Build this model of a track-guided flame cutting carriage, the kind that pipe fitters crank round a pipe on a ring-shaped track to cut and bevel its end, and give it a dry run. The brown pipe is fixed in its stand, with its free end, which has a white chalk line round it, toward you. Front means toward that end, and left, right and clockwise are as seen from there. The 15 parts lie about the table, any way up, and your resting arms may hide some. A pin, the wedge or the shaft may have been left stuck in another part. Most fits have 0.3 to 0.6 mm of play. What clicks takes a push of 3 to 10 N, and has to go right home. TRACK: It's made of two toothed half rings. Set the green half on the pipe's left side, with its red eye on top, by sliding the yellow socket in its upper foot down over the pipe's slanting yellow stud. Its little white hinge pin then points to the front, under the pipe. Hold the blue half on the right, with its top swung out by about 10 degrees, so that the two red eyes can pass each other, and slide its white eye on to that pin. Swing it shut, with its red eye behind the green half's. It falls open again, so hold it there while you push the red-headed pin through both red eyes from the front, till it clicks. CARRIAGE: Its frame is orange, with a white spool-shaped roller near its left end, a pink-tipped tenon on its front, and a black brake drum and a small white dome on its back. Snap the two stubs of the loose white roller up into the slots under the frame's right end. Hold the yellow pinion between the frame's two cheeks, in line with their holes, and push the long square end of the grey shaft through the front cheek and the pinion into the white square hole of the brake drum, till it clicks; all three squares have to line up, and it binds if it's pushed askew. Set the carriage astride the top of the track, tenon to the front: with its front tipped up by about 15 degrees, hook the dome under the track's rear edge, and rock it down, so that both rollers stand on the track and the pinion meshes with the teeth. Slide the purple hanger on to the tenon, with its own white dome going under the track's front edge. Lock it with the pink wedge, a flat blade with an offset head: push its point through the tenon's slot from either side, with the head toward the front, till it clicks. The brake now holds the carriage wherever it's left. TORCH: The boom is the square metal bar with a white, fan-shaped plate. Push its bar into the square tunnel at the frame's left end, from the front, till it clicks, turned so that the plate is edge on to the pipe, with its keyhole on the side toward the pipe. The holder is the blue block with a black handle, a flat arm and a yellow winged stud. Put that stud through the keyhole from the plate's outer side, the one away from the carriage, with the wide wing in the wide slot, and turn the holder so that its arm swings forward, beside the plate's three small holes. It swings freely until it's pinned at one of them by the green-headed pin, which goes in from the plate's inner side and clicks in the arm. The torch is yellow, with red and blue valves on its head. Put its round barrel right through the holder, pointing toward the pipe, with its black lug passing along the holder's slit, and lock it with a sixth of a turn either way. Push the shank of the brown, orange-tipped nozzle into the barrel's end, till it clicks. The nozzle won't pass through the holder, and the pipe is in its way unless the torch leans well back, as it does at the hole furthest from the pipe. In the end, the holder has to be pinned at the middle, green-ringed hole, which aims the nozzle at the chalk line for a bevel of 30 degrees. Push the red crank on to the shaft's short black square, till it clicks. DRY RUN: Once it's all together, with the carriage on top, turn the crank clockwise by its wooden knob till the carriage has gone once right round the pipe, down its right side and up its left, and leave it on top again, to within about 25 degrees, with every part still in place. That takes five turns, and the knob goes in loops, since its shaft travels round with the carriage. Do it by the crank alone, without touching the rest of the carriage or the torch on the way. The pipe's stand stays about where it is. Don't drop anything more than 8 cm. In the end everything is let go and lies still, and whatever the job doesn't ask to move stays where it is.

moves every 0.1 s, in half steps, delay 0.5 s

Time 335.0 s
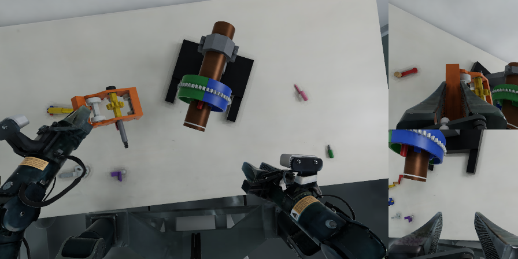C588 R536624231465584541591541492050 L437615264514564576585453524020

R496482544521480482500 L581466518492524475490
R496482544521480482500 L585468520492526475490
R496482544521480482500 L589472521492526475490
R494480542521480482500 L590474523492528477490
R494486531517484486500 L568484514492522483490
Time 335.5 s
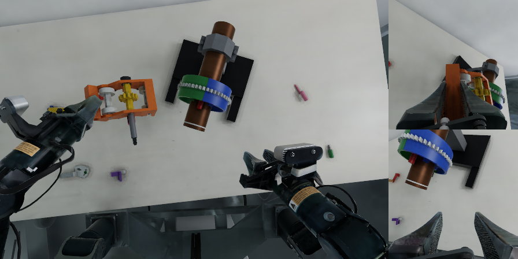C588 R536621239470583547595530508050 L448608268532564570577439521020

R494486531516484484500 L568492514492522486490
R494486534516484484500 L576498520490522484490
R494482540518482482500 L589498524490526484490
R494486531514486486500 L571500514492522486490
R493484533516484484500 L569506513492522489490
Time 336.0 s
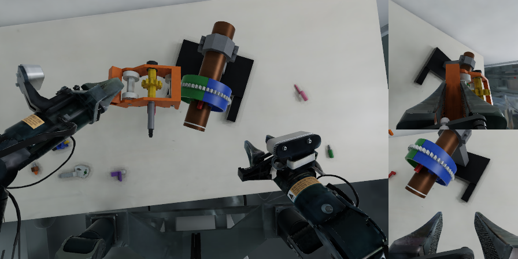C588 R536617246473580553596518522050 L462602274550560563569429513020

R493482535517482483500 L575512516490522490490
R493480541520482480500 L585516520489524489490
R491476548523478475500 L581524513489522489490
R491472554525476472500 L571526506489520489490
R490480538518480479500 L548518497492514492490
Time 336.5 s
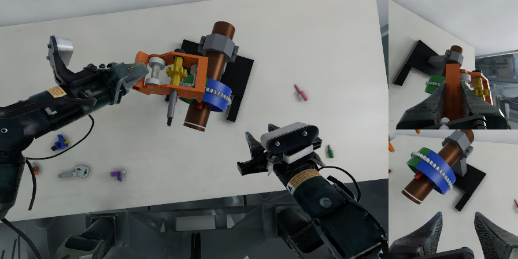C588 R536614253476578559595504532050 L476600281563557553563423508020

R489480537517482480500 L530520490494510494490
R489480537517482480500 L517520486497508497490
R489480537517482480500 L513524487497506497490
R489486525513486484500 L511522489497506497490
R490490521510488487500 L511516489496504496490
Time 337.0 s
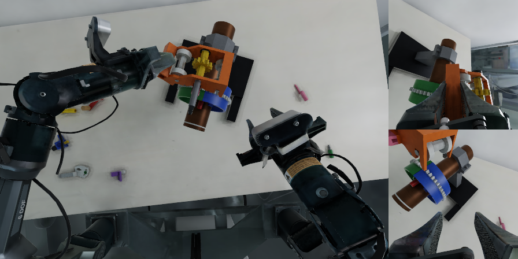C588 R536609261480573565589486543050 L489605287570556543560420506020

R490490521511488489500 L511510489496504496490
R490490521511488489500 L510508487496504496490
R490490521511490489500 L510506487496506499490
R490488521508490489500 L510506487496506499490
R489488520508490489500 L510504487496504499490
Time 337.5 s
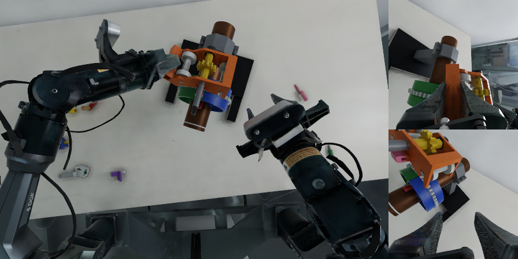C588 R535605266483569570582471549050 L491608287572556542560420504020

R489492517508490492500 L508504489
R490498510506494494500 L506504492
R490500507503494497500 L503502494
R492500506
R492500506
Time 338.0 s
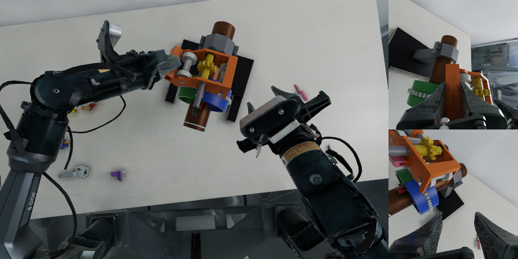C588 R534603270484567573577463552050 L491609287572556541559420505020

R490502504
R492502503
R496500501
hold
hold
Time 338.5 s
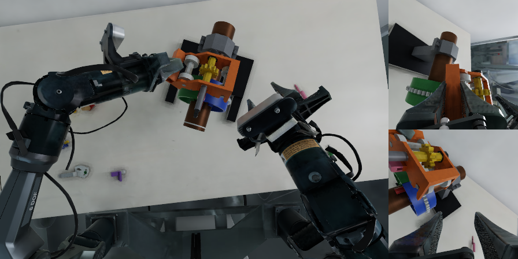C588 R534602271484566574574459553050 L492609286573556540559419505020

hold
hold
L500506500
L501514501
L501520501
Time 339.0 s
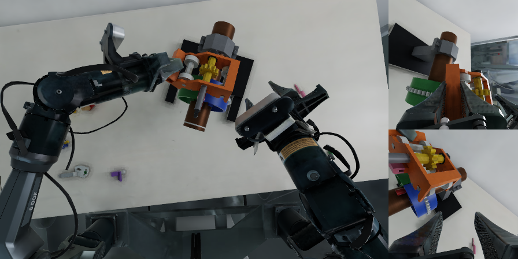C588 R533602272483565574574459554050 L492609286573556540559419505020

L501522504503502500490
L501520507
L501520510
L500518508
L500518508
L501518507
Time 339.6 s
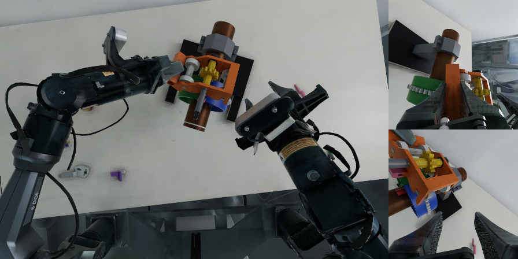C588 R533602272483565574574459554050 L492611285573556538559420505020

L501516507
L501512507
L500506506
L499504507
L499502507
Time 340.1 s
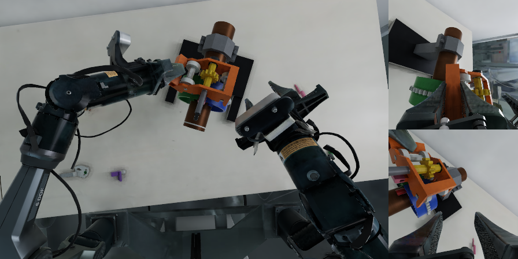C588 R533602272483565574574459554050 L493615285574556538559419504020

L499502507
L499502504
hold
hold
hold
hold
